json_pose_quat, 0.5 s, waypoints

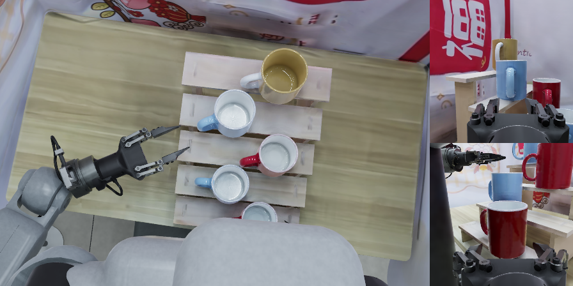R 103 -122 85, 65 73 -23, 75 -66 0, 89. L 282 96 253, 47 -88 -1, -88 -47 0, 48. Camera 108 10 1320, 16 1 -99, 8 -100 0
{"right": {"position": [0.103, -0.122, 0.085], "rotation": [0.253, -0.716, -0.322, -0.566], "gripper": 0.089}, "left": {"position": [0.282, 0.096, 0.253], "rotation": [0.363, 0.608, -0.365, 0.604], "gripper": 0.048}}

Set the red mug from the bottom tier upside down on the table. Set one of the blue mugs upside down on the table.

{"right": {"position": [0.137, -0.083, 0.076], "rotation": [0.252, -0.714, -0.320, -0.569]}, "left": {"position": [0.309, 0.043, 0.255], "rotation": [0.364, 0.606, -0.364, 0.606], "gripper": 0.046}}
